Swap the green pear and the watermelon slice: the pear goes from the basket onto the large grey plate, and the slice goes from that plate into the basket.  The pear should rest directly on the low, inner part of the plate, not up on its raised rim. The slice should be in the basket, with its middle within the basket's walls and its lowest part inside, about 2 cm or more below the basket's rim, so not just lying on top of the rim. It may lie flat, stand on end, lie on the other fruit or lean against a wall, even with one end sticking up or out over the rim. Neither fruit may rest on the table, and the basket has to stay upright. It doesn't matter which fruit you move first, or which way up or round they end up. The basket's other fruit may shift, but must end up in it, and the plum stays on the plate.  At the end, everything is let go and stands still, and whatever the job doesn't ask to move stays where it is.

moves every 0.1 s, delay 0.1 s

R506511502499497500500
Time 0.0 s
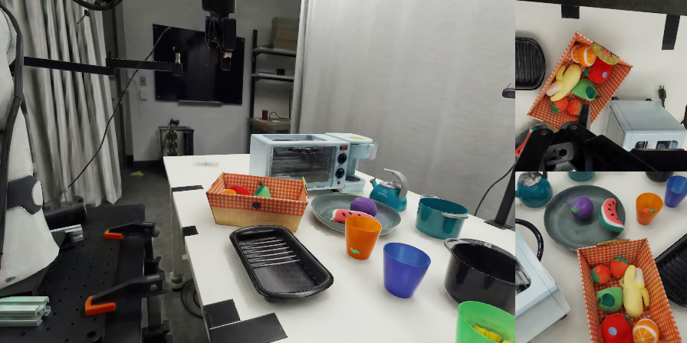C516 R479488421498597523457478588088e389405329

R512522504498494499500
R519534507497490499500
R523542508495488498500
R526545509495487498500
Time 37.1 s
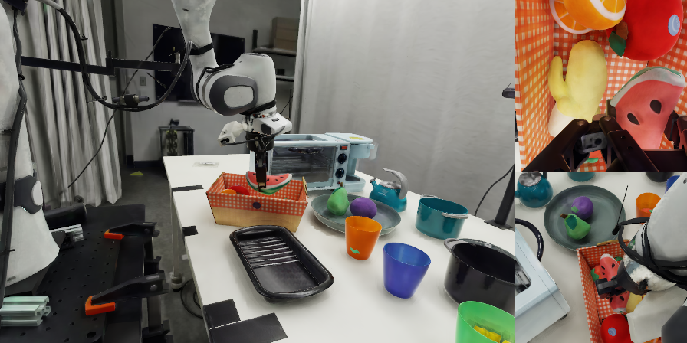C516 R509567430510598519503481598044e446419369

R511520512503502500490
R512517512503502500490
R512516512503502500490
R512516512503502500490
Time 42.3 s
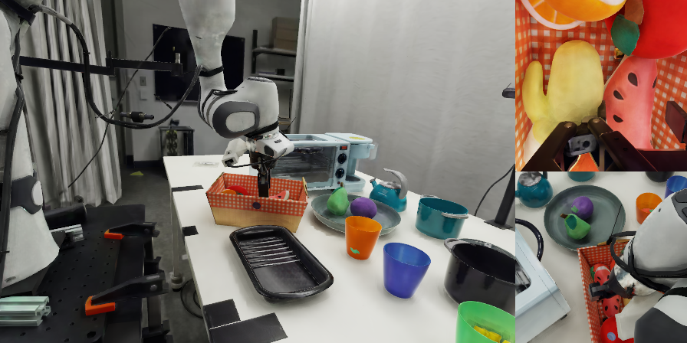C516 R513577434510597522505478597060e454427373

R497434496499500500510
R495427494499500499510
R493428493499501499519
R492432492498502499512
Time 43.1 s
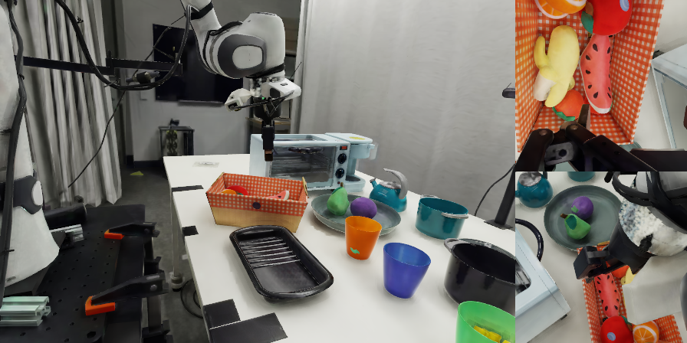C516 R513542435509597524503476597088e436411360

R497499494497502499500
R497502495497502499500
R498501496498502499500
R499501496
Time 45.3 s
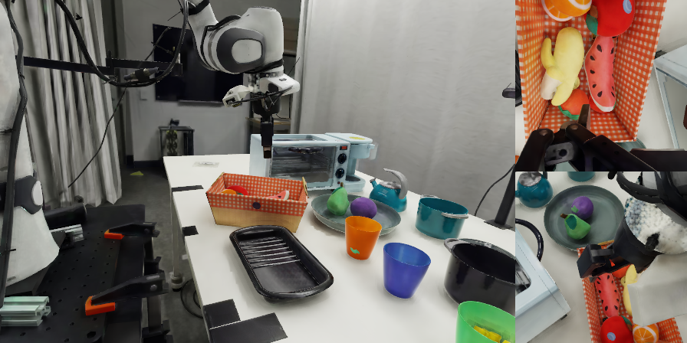C516 R512541433510597522504478597088e434410359

hold
hold
hold
hold
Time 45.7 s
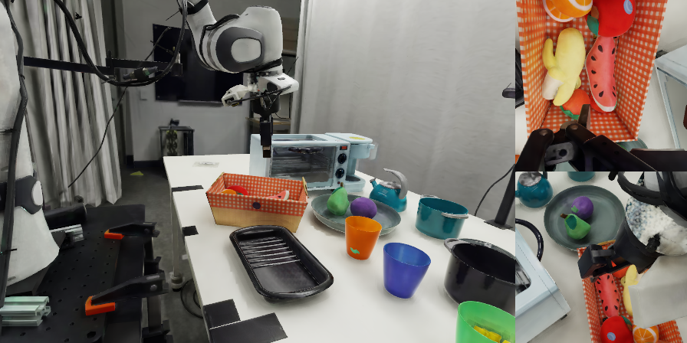C516 R512541433510597521505478597088e434410358

hold
hold
hold
hold
hold
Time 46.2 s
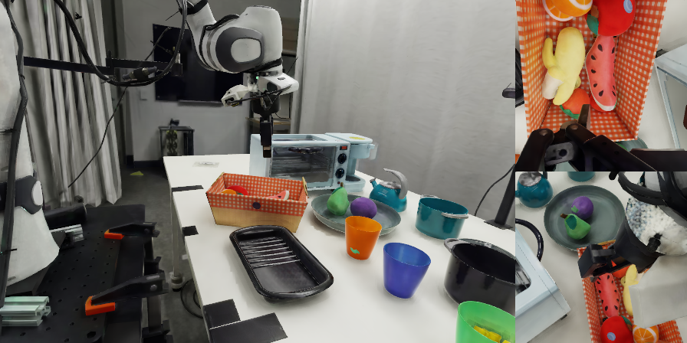C516 R512541433510597522505478597088e433410358

hold
hold
hold
hold
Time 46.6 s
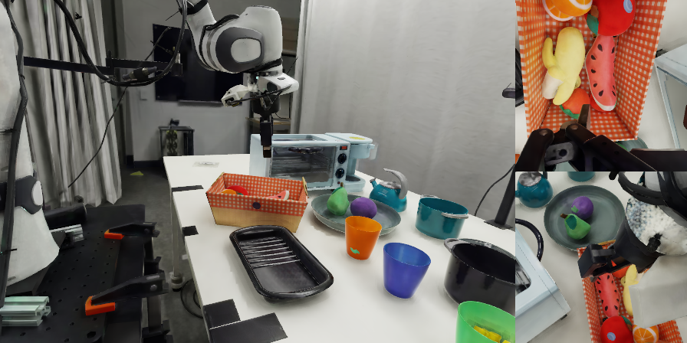C516 R512541433510597522505478597088e433410358

hold
hold
hold
hold
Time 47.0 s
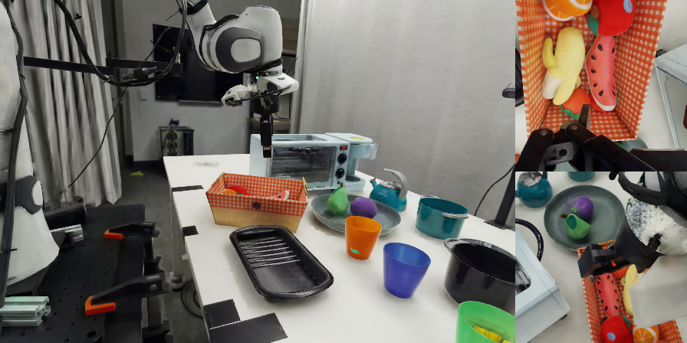C516 R512541433510597522505478597088e433410358

done
